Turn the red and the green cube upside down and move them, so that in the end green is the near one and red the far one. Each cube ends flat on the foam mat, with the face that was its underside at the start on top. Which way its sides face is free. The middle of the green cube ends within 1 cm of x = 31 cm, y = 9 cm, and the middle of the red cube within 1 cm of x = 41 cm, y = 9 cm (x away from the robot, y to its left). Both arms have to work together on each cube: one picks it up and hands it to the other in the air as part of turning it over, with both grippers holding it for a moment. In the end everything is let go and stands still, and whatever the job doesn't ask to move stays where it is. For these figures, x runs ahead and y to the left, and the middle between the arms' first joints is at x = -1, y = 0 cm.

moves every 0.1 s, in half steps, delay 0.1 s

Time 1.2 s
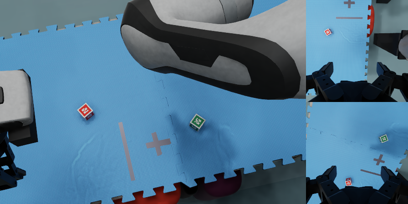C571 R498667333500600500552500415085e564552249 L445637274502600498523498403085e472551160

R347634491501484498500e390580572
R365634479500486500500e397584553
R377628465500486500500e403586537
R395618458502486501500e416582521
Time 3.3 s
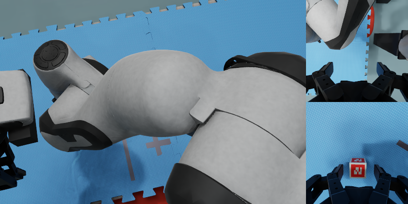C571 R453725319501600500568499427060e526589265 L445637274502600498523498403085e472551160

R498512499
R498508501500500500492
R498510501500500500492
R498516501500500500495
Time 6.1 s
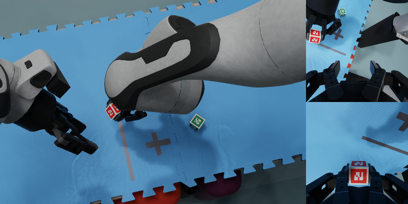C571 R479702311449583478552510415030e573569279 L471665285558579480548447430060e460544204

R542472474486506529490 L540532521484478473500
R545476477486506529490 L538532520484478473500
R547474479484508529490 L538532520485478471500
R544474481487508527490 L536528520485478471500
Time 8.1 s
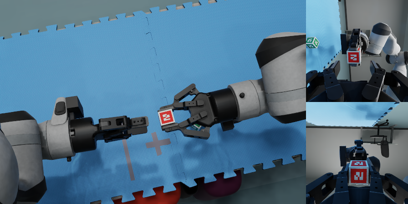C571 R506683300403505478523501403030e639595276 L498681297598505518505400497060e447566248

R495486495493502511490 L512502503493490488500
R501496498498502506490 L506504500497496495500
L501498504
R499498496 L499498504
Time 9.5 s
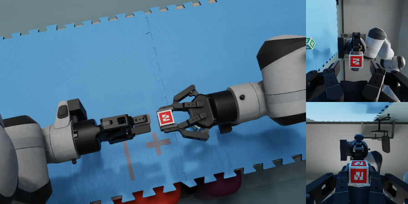C571 R506682299402500478522500402030e640597276 L499681297598500522500400500060e446567250

L537498510
L531500508
L521498506
L515498504
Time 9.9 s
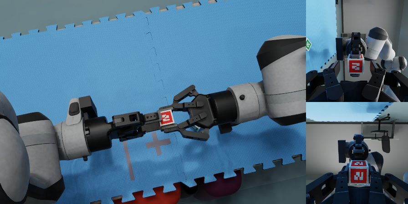C571 R506682299402500478522500402030e640597276 L506681299598500521500400500060e449567250

L515498504
L515498504500498500492
L515498504500498500492
L514500502500500500495
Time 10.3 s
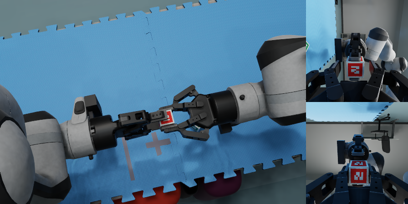C571 R506682299402500478522500402030e640597276 L509681300598500522499400500052e450567250

L510500503502500501460
L505500503502500501460
L501500502500498500460
L502500501500500500460
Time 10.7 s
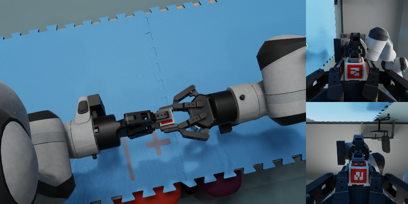C571 R506682299402500478522500402030e640597276 L510681300598500522500400500035e450567251

L502500501500500500465
L502500501500500500470
L502500501500500500470
R500498500 L502498501500500500470
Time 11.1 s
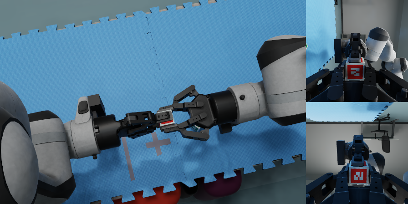C571 R506682299402500478522500402030e640597276 L510681300598500522500400500031e450567251

R500496500 L502496501
R502496501500500500530
R502496501500500500530
R502498499498500499530
R504498499498500499521
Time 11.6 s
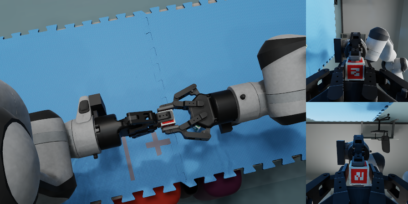C571 R506681299402500478522499402048e640596276 L511681300598500522500400500031e451566250

R512500501503498495512 L486500498497500510490
R522500504509496488500 L476502496495500517490
R539504510514492479500 L456508495492500529490
R551506511515488473500 L442518493491500535490
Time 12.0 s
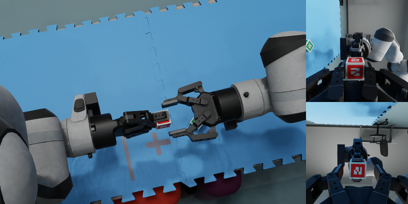C571 R510682300404510475525504403060e637589273 L506682300597512522511401503031e452562246

R554514514516488471500 L438532498492500539490
R548516513515488473500 L448534503492502537490
R540524513517490474500 L459542506490502537490
R537528516518490472500 L461544508490502537490
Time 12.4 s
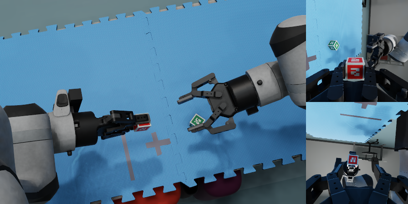C571 R521686303410533470535510407060e630575269 L494689300590539520538408509031e455557239

R531532516516490471500 L464546509492500537490
R527534513516488471500 L469548508492500537490
R524540512517488474500 L475548508490500537490
R522540512517490474500 L477546508490502537490
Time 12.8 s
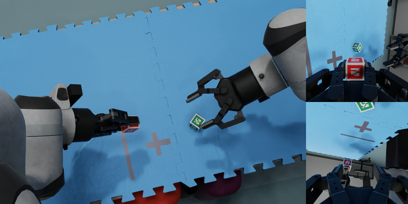C571 R527693307422554468545514412060e621567268 L487699302576563517561422515031e459556238

R518540511515490473500 L481546509492502537490
R514538508516488471500 L483548508490500537490
R511538507518488472500 L486548507490500539490
R511538507518490472500 L488544507492500537490
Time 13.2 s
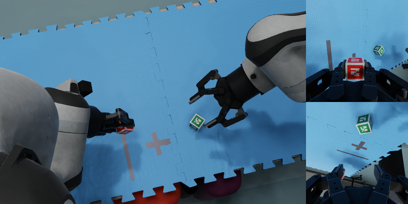C571 R530701309437572470556515418060e611564270 L483709303556582512580443519031e464557240

R513538506518490472500 L490542506492500537490
R511536505518490472500 L491542504490500537490
R507532504518490472500 L490540506490500539490
R508530502516490469500 L490536506492500537490
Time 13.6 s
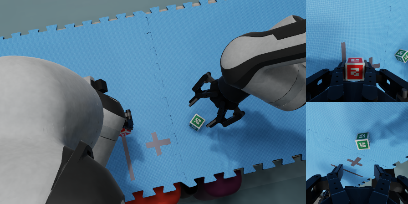C571 R531707310455586477565514425060e599561271 L481717304531595507592468522031e473561244

R508528502516490469500 L491534504492502539490
R505526503518490472500 L493532504490502539490
R508526502518490472500 L495530505491500533490
R510524503517492474500 L495526503493500525490
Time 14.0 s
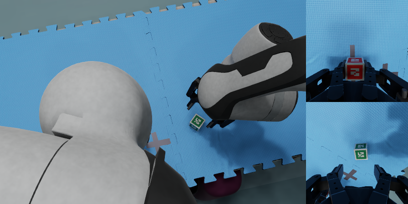C571 R532713310475596485574509433060e585559270 L480723304506600501597494522031e484565246

R506514502511494482500 L493516504496500514490
R504512501510496484500 L495510505
R512514503511494482500 L497512503
R504514501513494481500 L496516501
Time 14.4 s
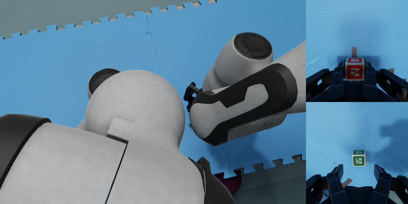C571 R533715311489599493578504437060e574558268 L479726304500600499597500523031e491569247

R499512498510494484500 L501518502
R508510502510496484500 L503516505
R510510503507498487500 L501514502
R502506501505498495500 L499508504
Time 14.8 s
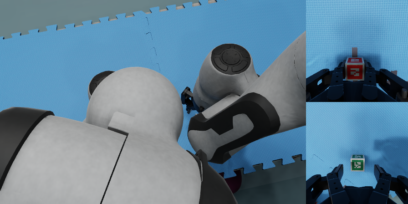C571 R533717311500600499581500441060e566558265 L479729304500600499597500523031e491570249

hold
R508504502
R504504499
hold
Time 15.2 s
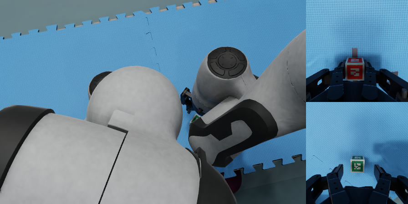C571 R533717311500600500581500441060e564559265 L479729304500600499597500522031e491571250

hold
hold
hold
hold
R496516499 L500500500502500501530
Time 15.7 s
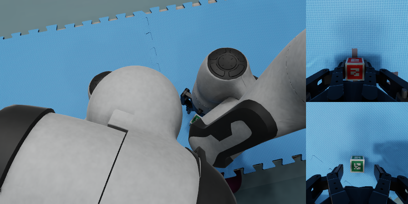C571 R533717311500600500581500441060e563560266 L479729304500600499598500522031e491571250

R494532498 L500498500500500500530
R494550500500502500500 L498496499500500500530
R495556503 L501496498500500500522
R497542503501502498492 L501474498500500500514
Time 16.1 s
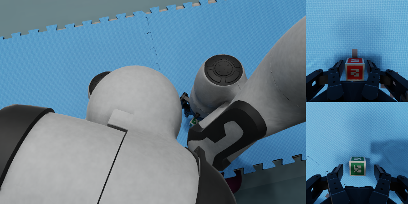C571 R533725310500600500580500440060e561563270 L479729305500600500597500522050e491570249

R499526504501500498492 L501458498500500500506
R499508504500500500495 L502458494
R501502502500500500460 L500468494
R502502501500500500460 L498478493
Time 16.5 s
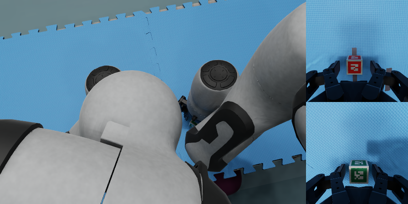C571 R532730311500600500580500440047e558568273 L479722305500600500598500522060e490566245

R499502502500500500460 L501476496
R499502502500500500462 L502478494
R499502502500500500470 L500482494
R499502502500500500470 L500482494
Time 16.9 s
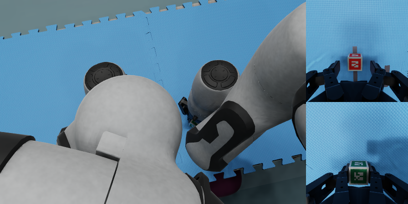C571 R532730311500600500580500440030e558568274 L479719305500600500598500522060e490564242

R499502502500500500470 L499482496
L499482496
L502488494
L502494494
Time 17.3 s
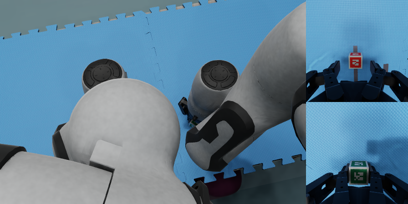C571 R532730311500600500580500440030e558568274 L479716305500600500598500522060e489562240

L500500494
L499500496
hold
hold
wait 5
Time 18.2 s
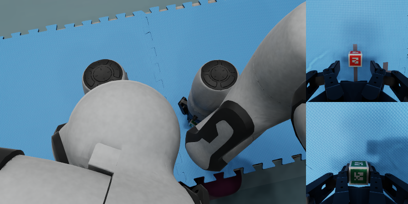C571 R532730311500600500580500440030e561568275 L479716304500600500597500522060e488561239

R498490499496502507490 L502492501502500492500
R498478499490506514490 L502484499504500485500
R495454495484508523490 L507468496505500472500
R500460492488506515490 L503478495503500480500
R495448488489506520490 L512474493506502477500
